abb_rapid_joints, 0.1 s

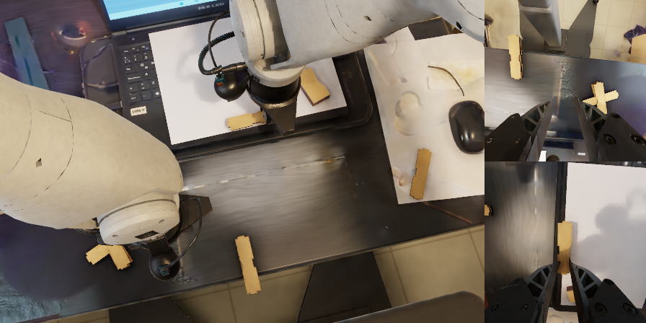R joints -151 93 109 -90 89 18 28, 412 -74 77, 0 0 -100, 100 4 0, 20. L joints 146 84 -109 -125 -11 2 -19, 261 116 65, 0 0 -100, -9 100 0, 35. Camera 102 39 817, 31 -7 -95, -23 -97 0
T_ROB_R: MoveAbsJ [-151.1,92.9,109.2,-90.5,89.4,18.0,28.0], vmax, fine, tool0;
T_ROB_R: g_MoveTo 20.3;
T_ROB_L: MoveAbsJ [145.8,84.0,-109.3,-124.6,-10.9,2.1,-18.7], vmax, fine, tool0;
T_ROB_L: g_MoveTo 34.8;

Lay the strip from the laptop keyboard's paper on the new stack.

T_ROB_R: MoveAbsJ [-149.8,93.3,109.8,-93.8,88.2,17.1,26.6], vmax, fine, tool0;
T_ROB_R: g_MoveTo 14.3;
T_ROB_L: MoveAbsJ [145.7,82.3,-107.9,-124.3,-9.7,1.3,-18.7], vmax, fine, tool0;
T_ROB_L: g_MoveTo 36.3;
